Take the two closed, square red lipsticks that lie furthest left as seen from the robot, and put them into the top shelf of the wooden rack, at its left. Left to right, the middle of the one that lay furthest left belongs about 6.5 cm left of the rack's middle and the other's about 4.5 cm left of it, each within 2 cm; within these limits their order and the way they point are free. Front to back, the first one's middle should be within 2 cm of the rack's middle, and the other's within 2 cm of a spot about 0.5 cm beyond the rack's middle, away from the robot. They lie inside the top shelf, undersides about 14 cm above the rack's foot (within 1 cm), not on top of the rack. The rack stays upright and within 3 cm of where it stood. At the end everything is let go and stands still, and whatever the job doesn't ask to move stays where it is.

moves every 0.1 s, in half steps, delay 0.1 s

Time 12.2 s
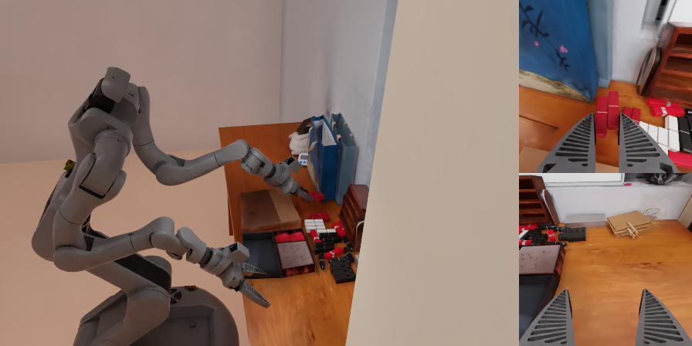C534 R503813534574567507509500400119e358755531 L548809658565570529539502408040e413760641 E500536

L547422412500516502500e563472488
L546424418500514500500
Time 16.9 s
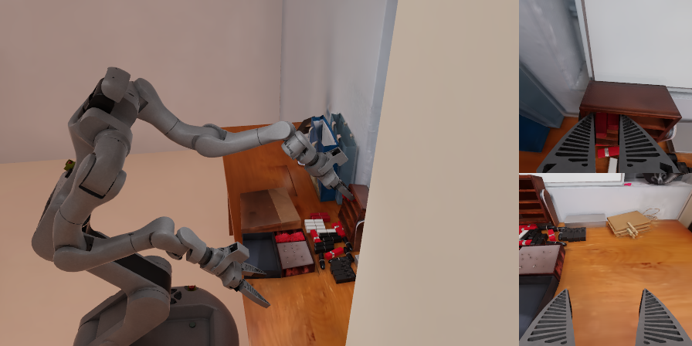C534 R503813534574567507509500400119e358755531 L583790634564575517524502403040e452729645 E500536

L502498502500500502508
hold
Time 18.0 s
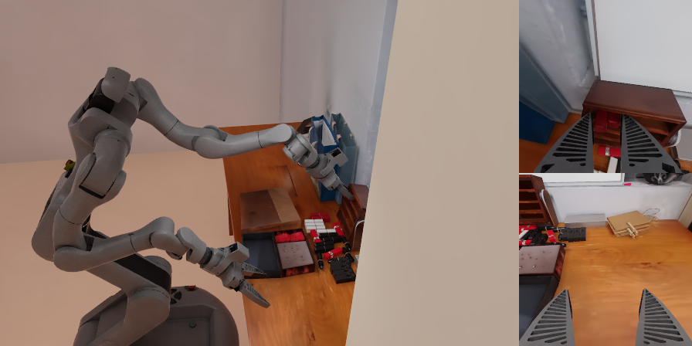C534 R502813534574567507509500400119e358755531 L582789635562575524533503406048e453729641 E500536

L471508505500510500500
L462508496498516500500
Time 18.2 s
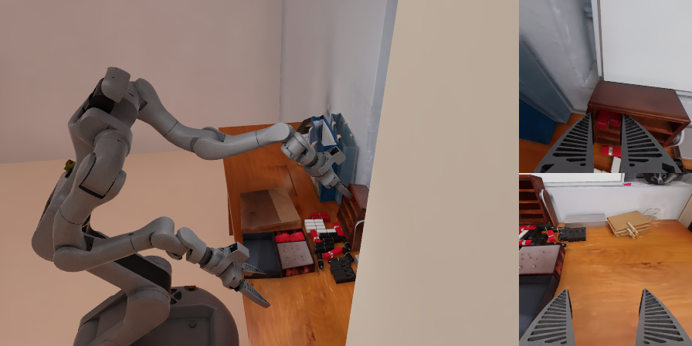C534 R503813534574567507509500400119e358755531 L581789636562575523531503405048e451732643 E500536

L460510496498514498500
L464510496500512498500
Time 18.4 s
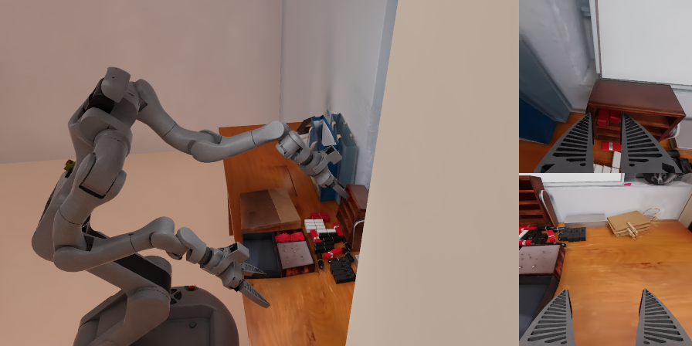C534 R503813534574567507509500400119e358755531 L578789636564574519526502403048e447736645 E500536

L472512495500510500500
L482510498500506502500
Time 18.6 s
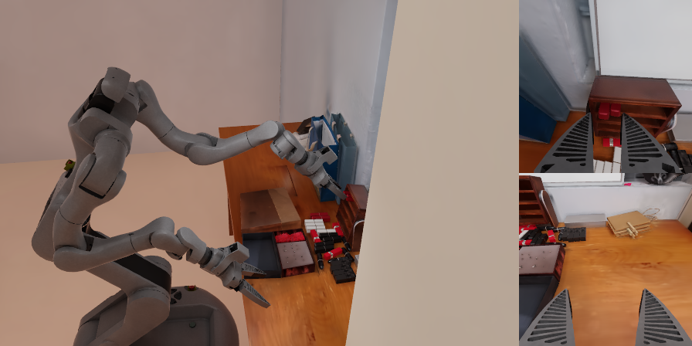C534 R503813534574567507509500400119e358755531 L575789635566574516522502403048e444739646 E500536

L490508499500504502495
L494506497500502500495
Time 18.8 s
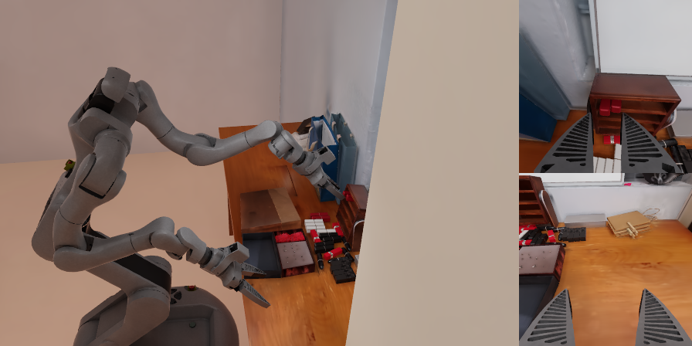C534 R503813534574567507509500400119e358755531 L574790636566574515521502402047e443740647 E500536

L496504498500500500492
L496504496500500502492
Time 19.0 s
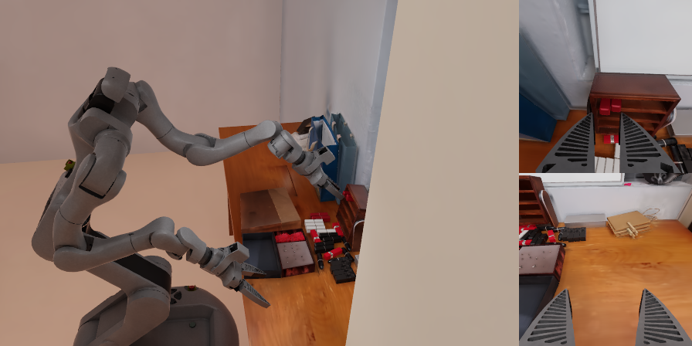C534 R503813534574567507509500400119e358755531 L573790636566574515520502402041e443740648 E500536

L498502498500500502492
L498502498500500500492
